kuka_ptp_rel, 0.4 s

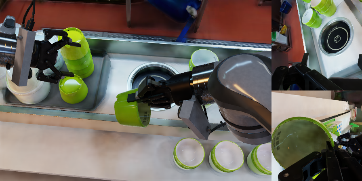R joints 29 -35 0 -149 69 125 -9, 324 2 430, 0 86 -50, 2 50 86, 4. L joints -9 -29 7 -146 -63 124 -22, 454 183 400, 29 -78 -55, -68 23 -69, 89. Camera 57 -27 961, 48 4 -88, 8 -100 0

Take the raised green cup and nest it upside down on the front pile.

R: PTP_REL {A1 1.47, A2 8.90, A3 -6.24, A4 7.22, A5 12.17, A6 -7.90, A7 -9.63}
R: GRIP(0.0)
L: PTP_REL {A1 -4.93, A2 -1.08, A3 -1.65, A4 -3.43, A5 -14.32, A6 2.86, A7 1.43}
L: GRIP(88.8)
